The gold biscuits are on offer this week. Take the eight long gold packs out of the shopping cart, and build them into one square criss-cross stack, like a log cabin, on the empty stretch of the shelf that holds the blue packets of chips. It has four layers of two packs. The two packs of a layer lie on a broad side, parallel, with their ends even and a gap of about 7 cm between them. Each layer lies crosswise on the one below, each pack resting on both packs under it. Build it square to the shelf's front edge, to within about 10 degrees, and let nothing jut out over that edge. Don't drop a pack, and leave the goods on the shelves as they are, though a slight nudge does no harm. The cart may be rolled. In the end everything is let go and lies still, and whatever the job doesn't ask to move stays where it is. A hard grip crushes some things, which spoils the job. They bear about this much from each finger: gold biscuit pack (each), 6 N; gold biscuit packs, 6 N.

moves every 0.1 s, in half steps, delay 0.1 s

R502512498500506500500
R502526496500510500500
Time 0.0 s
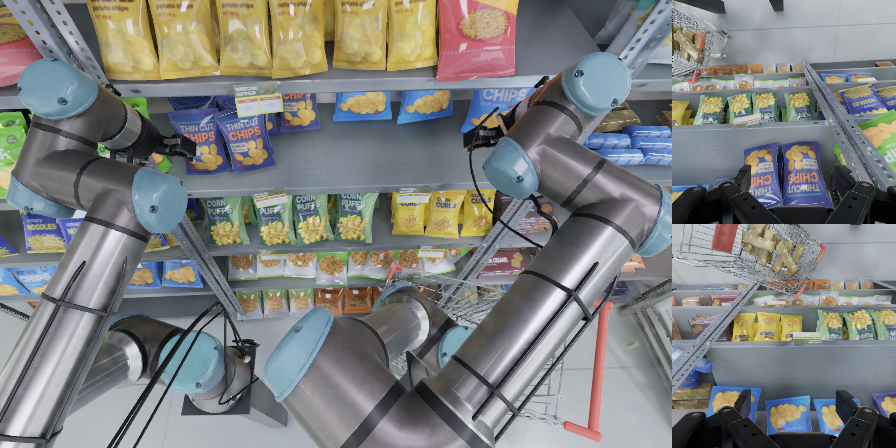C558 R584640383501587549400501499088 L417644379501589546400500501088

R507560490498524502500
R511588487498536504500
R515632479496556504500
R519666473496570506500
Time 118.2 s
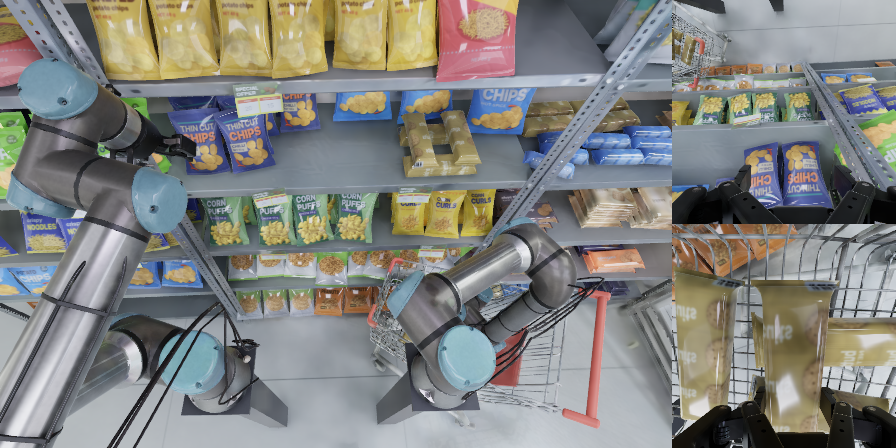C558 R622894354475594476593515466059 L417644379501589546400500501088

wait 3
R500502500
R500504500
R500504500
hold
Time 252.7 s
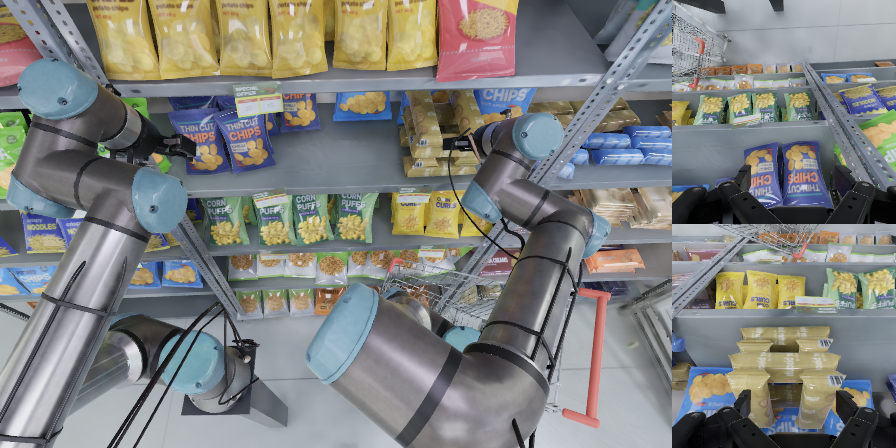C558 R584664408498576565400500497088 L417644379501589546400500501088

R507496482
R505496490
R502498496
hold
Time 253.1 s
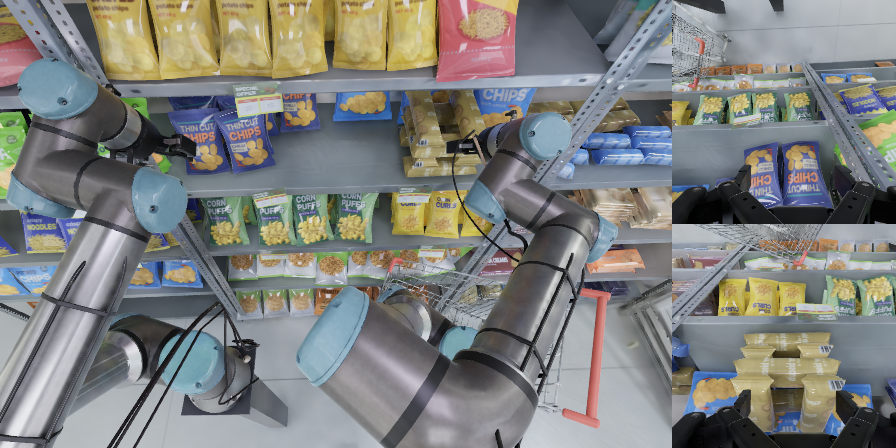C558 R585664406498576564400500497088 L417644379501589546400500501088

hold
hold
hold
hold
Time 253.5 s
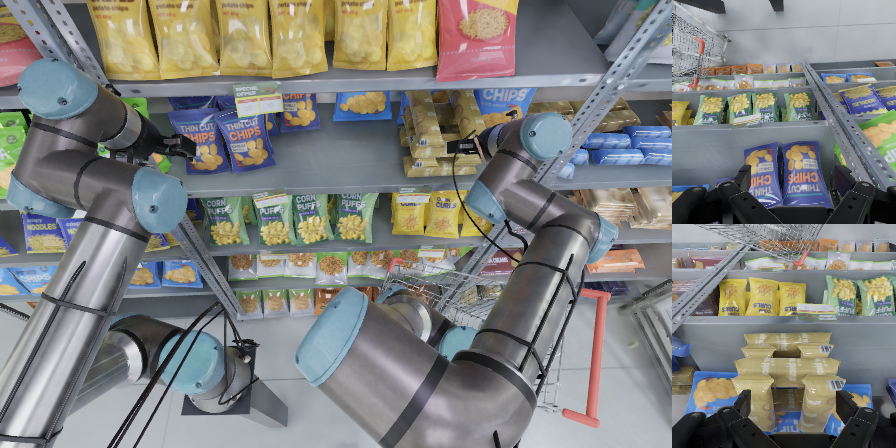C558 R585664406498576565400500497088 L417644379501589546400500501088

hold
hold
hold
hold
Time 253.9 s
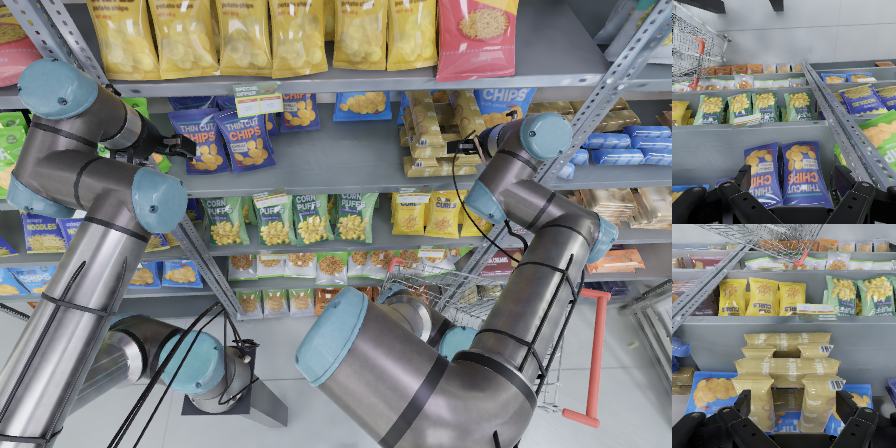C558 R585664406498576565400500497088 L417644379501589546400500501088

hold
hold
hold
hold
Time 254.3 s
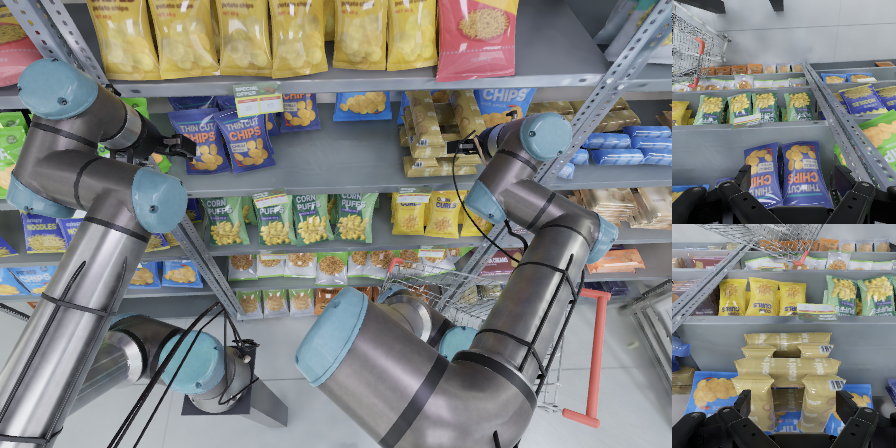C558 R585664406498576565400500497088 L417644379501589546400500501088

done
